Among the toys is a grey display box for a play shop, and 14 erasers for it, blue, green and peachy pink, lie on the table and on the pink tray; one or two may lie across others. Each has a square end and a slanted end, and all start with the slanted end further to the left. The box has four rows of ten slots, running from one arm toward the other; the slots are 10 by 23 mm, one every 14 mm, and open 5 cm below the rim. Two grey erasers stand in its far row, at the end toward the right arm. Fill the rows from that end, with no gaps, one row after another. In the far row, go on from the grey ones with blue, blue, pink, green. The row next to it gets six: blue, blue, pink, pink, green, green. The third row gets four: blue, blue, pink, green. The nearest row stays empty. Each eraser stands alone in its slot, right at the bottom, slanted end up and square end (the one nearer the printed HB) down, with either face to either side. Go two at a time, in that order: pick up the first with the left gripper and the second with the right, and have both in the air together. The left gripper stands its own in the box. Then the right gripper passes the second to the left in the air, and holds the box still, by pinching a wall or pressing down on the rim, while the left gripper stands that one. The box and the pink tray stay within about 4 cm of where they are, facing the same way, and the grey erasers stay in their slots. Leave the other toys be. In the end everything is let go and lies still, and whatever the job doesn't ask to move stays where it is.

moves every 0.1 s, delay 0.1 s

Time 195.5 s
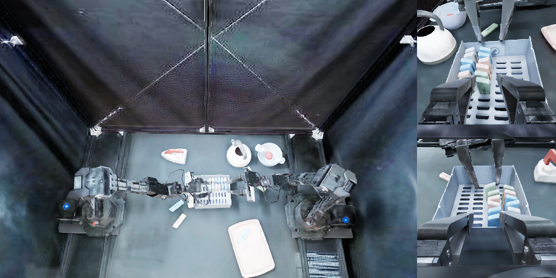C564 R522790329407537497503499400033 L504793329587547517488486598028

R503507503500501497500
R503507502500500497500
R503507502500501497500 L500492500500500498500
R503507502500501497500 L499485500500500497500
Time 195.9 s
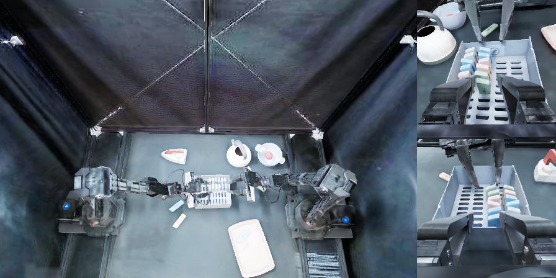C564 R522790329407537497503499400033 L504793329587547517488486598028

R503503503501501498500 L500478500501500496500
R501500503502500499500 L499474500501500495500
R501495504502501500500 L492471497507504497500
R502491503503501501500 L486467493512509499500
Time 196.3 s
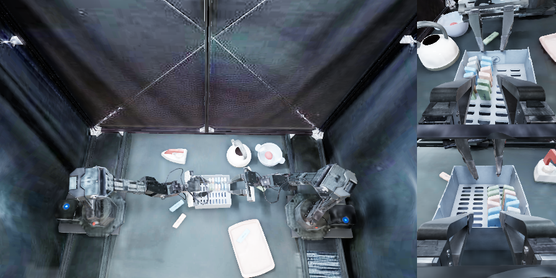C564 R522790329407537497503499400033 L504788329588544517488486598028

R502485503504501503500 L482471491515511502505
R502479502505501505500 L480477492517511504506
R506477493511500502500 L481487494517510506500
R509476483516500499500 L483493494517511507500
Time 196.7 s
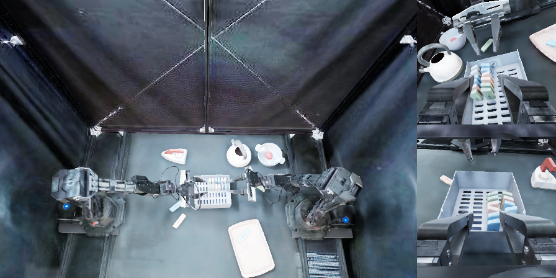C564 R523786328407536499503505400033 L499777326590542513501468595033

R511484474518498494500 L483498494517511508500
R512492470518498491500 L483499494518511508500
R513501471516497488500 L483500494518511508500
R513505469515496487500 L483502494517511508500
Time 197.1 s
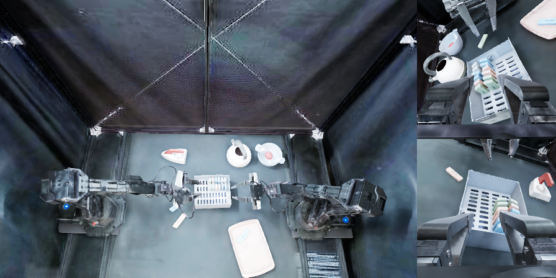C564 R526781319409542504508527404033 L493776324587548511518449584034

R514506470513494485500 L484502493517512508500
R514507468511493484500 L484503491517512508500
R514506470509492483500 L484504491517512508500
R511503470507492484500 L484504491517512508500
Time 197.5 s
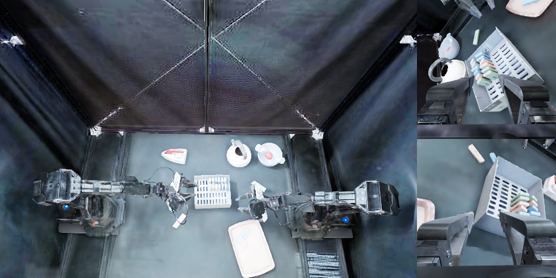C564 R531784308417556505522540411033 L489776322584553510532436570034

R509500472506491483505 L484503492517512508500
R508499472505491483505 L484503491517512508500
R507500472501493482500 L484504491517513507500
R506499473501493482500 L484504492517513507500
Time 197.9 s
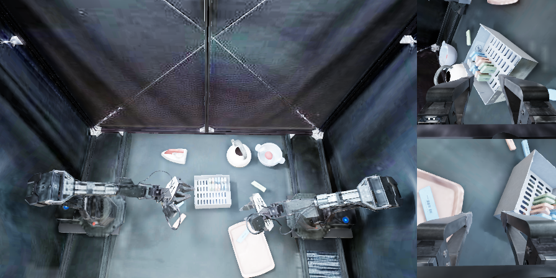C564 R537787297433574501544540420037 L483777319580559509549426546034

R505501477501493480500 L484504493517512507500
R505504479501494480500 L484504492517512508500
R505506481500495480500 L485504492517512507500
R504508481500494481500 L485505492517513507500
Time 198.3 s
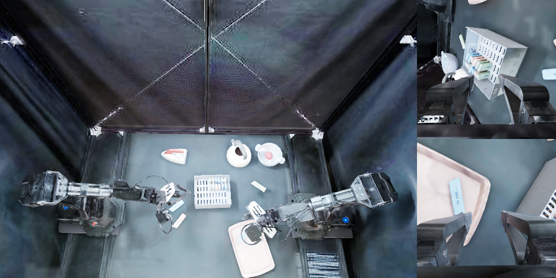C564 R540789289454589498560529425037 L478777317577563510560423521034

R503516485501495481500 L485505493518513507500
R502525487501497480500 L485505493517512507500
R500529490502498480500 L485506494517512507505
R499530493502499481500 L485506495517513507505
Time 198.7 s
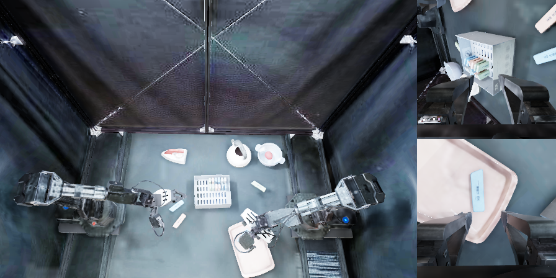C564 R543796284475597497569516429037 L474778315575566511566425498034

R497517496501499488500 L485507495518513508500
R496505497500499495500 L487508495517512508500
R495497498 L487509495517512508500
R495495499 L488509495517512508500
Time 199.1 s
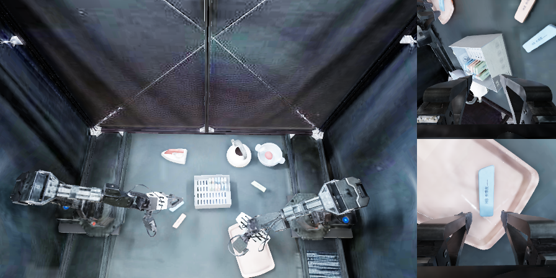C564 R544805282492600498572504431037 L469779313571569514569435468038

R495496499 L488509496517512508500
R495496499 L489510497518513508500
R496496499 L489512497517512508500
R498497500 L488513496516512508500
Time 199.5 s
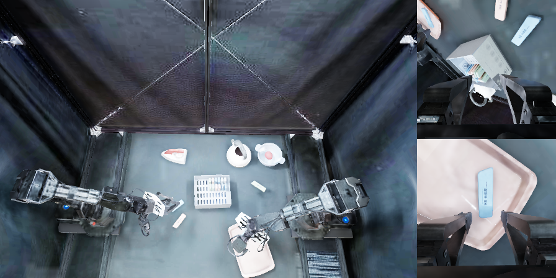C564 R543804282492600498572504431037 L466781311568571518567450445038

R498498500 L486523496514511512500
R498499500 L485533496512510515500
L487538497510508516500
L490537499509506515500
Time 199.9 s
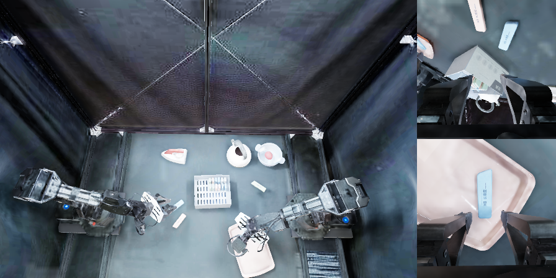C564 R543804282492600498572504431037 L462788309562576521564467430038

L493531500508504513500
L495522500506503510500
L497517500505503508500
L499514500504503506500
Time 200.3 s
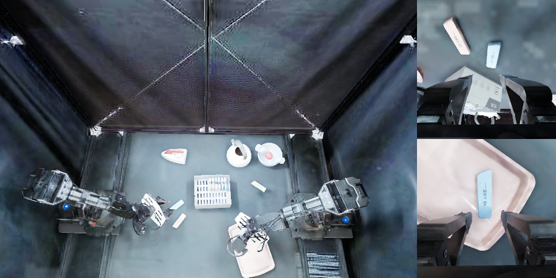C564 R543804282492600498572504431037 L460798309552582524564481425038

L500511500504502505500
L501510500503502504500
L501509499503502504500
L501509500503502504500
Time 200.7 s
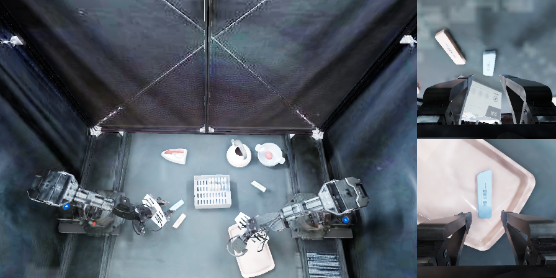C564 R543804282492600498572504431037 L459802309548584525562487423038

L501508500503502504500
L501506500503501503500
L501503500502501502500
L501502500
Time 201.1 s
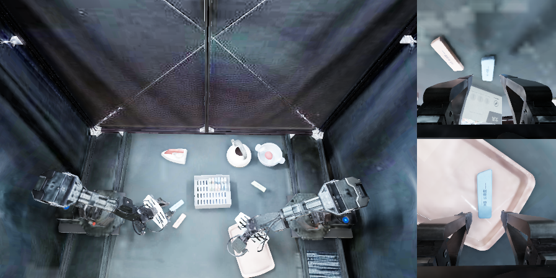C564 R543804282492600498572504431037 L459804309545585526562491422038

hold
hold
L502500501
L502500501
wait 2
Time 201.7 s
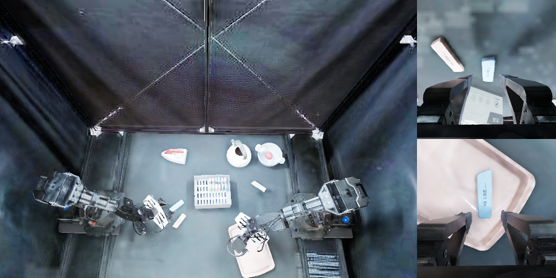C564 R543804282492600498572504431037 L459805309545585526561492422038

hold
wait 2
R500504500500500499500 L501503500501500501500
R499508500501501498500 L501507500501500503500
R500512500501501496500 L500510499501500504500
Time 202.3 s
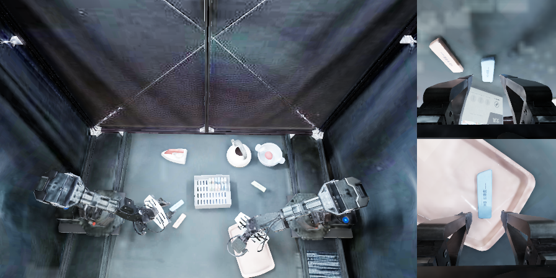C564 R543804282492600498572504431037 L459805309544586527561493421038

R499513500501500495500 L499512499501500504500
R500513500501500495500 L498513499501500505500
R501514500501501495500 L497513500501499505500
R503513500501501495500 L497511500500500504500
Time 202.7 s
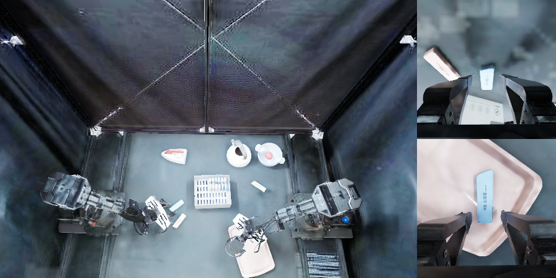C564 R543809282497600499572501431037 L459809309539588528561498421038

R502510500501500496500 L497509500500500503500
R501506500 L498505500
R500503500 L498503500
R501503500500501499463 L498503500500499501461
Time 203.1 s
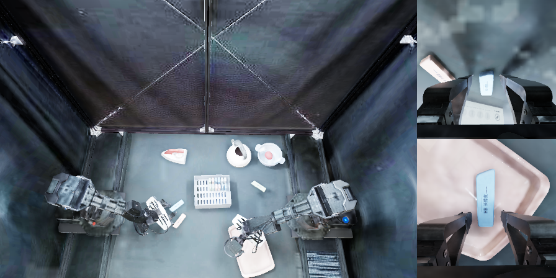C564 R543811282501600500572500431037 L459811309537588529561500421038

R501503500500501499463 L498503500500500501461
R502503500500501499476 L498502500500499501475
R503503500500501499480 L497503499499499501481
R502502500500500499480 L497502499499500500481
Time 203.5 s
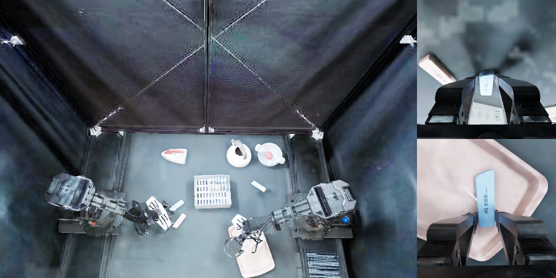C564 R542811282500600500572500431021 L459811309537588529561501421020

R502503500500500499480 L498502499499500500481
R502495500499501502490 L498496499499500498490
R502488500499501504490 L497489500499499496490
R501481500498500506490 L499482500498499494490
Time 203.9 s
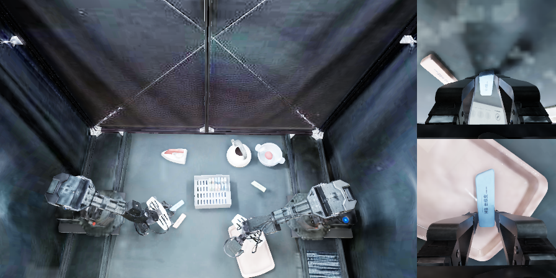C564 R542810282500600500572500431020 L459811309538588528561499421020

R501478500498500508490 L499479500499500493490
R499482507499502512490 L502478500495497491490
R498487513501504514490 L505478499493494490490
R497490514501504513490 L506480499492493491490
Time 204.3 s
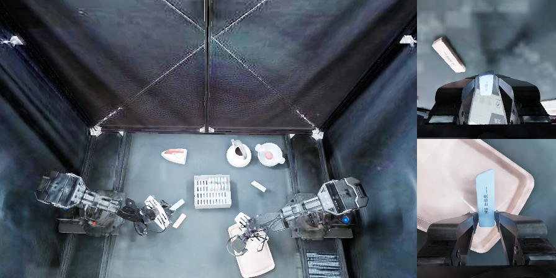C564 R542804283488599498571507430020 L461804308545585526562490422020

R498493513501504511490 L505483502494493492490
R499495511501503509490 L504485502495494493490
R500496509500502508490 L503487502495495494490
R500497508500502507490 L503489502496496495490
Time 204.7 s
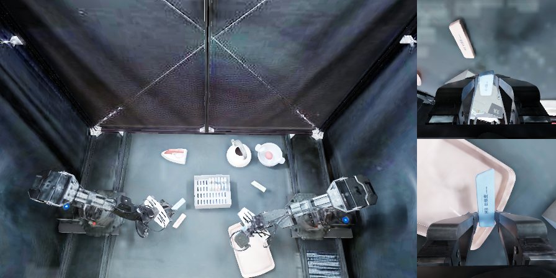C564 R541802287476597500567517427020 L463799307551583522566479428020

R499497507500502506490 L503490502496496496490
R500497507500503505490 L503490502496496496490
R499497507500502506490 L504489501496496495490
R499498506500502504490 L504490501497497496490
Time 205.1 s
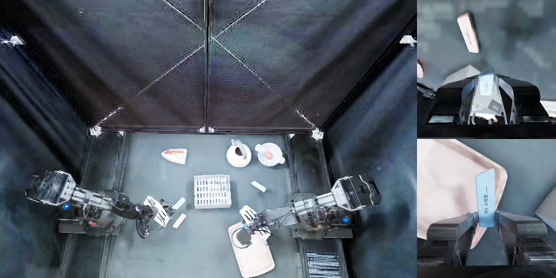C564 R540801289469595500564521426020 L463796307554582520567473431020

R501499503 L502493502498498497490
R502500502 L502495503
R502500502 L502495503
R502500501 L502496503
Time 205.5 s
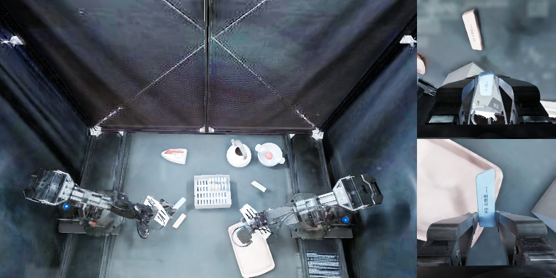C564 R540800290467594501562523425020 L464795307555581519568470433020

R502501502 L502496502
L501497502
L501498501
hold
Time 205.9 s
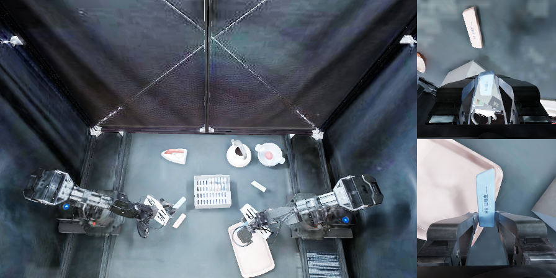C564 R540800290467594501562523425020 L464795307556581520568470433020

hold
hold
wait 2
R497494508500503508490 L506491498495495496490
R495489516499506516490 L512483498489491492490
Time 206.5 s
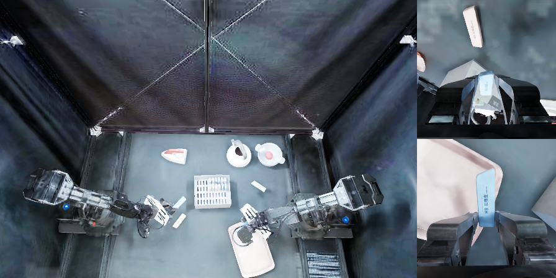C564 R540800290466594501561523424020 L464794307556581520568469434020

R494487521499507520490 L518476497486489489490
R494488522498507521490 L520474497484488488490
R493488522497507521490 L521474497484488488490
R494488522497507520490 L522476497483488489490
